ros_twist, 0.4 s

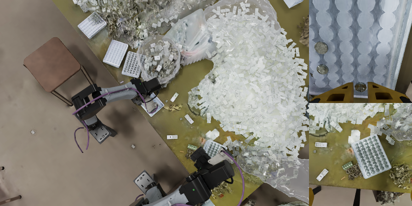R 276 -272 321, 51 1 -86, 1 -100 -1, 93. L 284 153 23, 6 2 -100, -100 0 -6, 9. Camera 136 -95 1357, 13 14 -98, 73 -69 0

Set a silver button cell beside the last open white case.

right_twist: {linear: {x: 0.000, y: 0.000, z: 0.000}, angular: {x: 0.00, y: 0.00, z: 0.00}}
right_gripper: {position: 0.093}
left_twist: {linear: {x: 0.008, y: -0.102, z: 0.050}, angular: {x: -0.01, y: 0.01, z: -0.31}}
left_gripper: {position: 0.005}
